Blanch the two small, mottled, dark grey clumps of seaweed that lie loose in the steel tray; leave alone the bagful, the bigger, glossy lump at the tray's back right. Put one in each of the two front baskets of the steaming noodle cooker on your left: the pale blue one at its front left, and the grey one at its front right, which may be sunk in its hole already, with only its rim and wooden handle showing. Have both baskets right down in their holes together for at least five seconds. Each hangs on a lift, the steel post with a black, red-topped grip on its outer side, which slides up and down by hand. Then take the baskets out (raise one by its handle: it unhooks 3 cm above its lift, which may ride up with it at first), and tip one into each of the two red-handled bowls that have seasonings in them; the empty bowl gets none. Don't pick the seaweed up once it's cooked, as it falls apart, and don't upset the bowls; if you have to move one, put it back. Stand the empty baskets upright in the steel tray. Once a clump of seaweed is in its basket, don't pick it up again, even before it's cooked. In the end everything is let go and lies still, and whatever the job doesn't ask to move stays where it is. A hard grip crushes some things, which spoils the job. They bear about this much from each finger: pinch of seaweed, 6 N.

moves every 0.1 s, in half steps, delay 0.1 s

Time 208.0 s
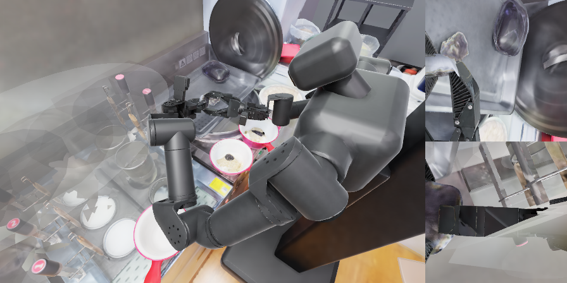C551 R487636420402495522512407535057e634638420 L488634416538541583591496460020e487634290

hold
R500500498500500500514
R500500498500500500514
R536502491500500500511 L488484472
R569502486 L476470444
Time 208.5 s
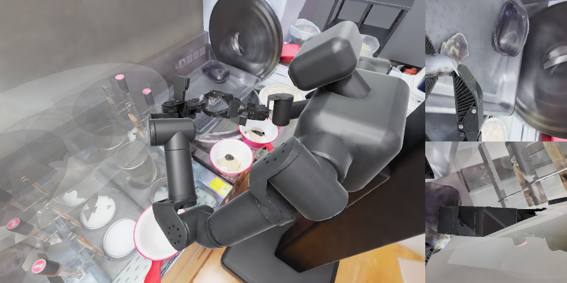C551 R488636419402495521513407536068e635636421 L487634415538541583591496460019e487633288

R566530505498496473500 L448466410498496502500
R548550531493492449500 L435470392496494501500
R504540557498492441500 L417484387490488503500
R468534568502490442500 L413500389485484504500
R451520578506490444500 L410514392483480506500
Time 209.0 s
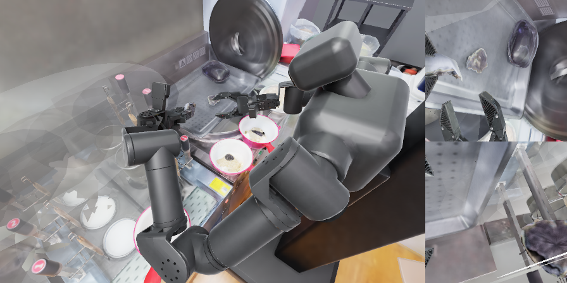C551 R497648424406532514476411539070e641624430 L472628392532546583594496466019e484627272

R449518586510488443500e399486556 L410526394481478505500e510472433
R455516587512484443500 L414536397477478503500e510472441
R461514589514480443500 L416544397475478503500
R479512594516476444500 L418552395473478502500
R489510593514474443500 L423558392471478502500
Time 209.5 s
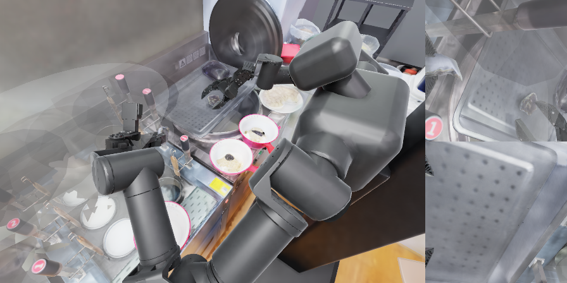C551 R490658442436577505426437524070e617618443 L449636366514562577599496485019e486619255

R508506596512472443500 L431566391469478502500
R519502594510468445500 L437572390469478502500
R531498591508470447500 L445578393468478499500
R537498582505472448500 L447582393468478499500
R530492561503480462500 L450586396468480499500
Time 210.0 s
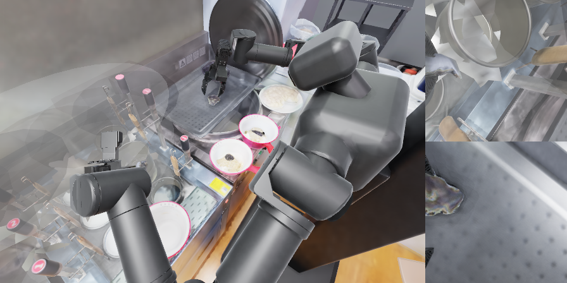C551 R497662463483599501402483495070e595606449 L431653339499580559600497506019e488610245

R522488544504488472500 L452592396466480499500
R511490522502496486500 L454594398466480499500
R499494506e493476505 L455592403468480499500
Re505476509 L459592403468480499500
R503498507 L465592406468482499500
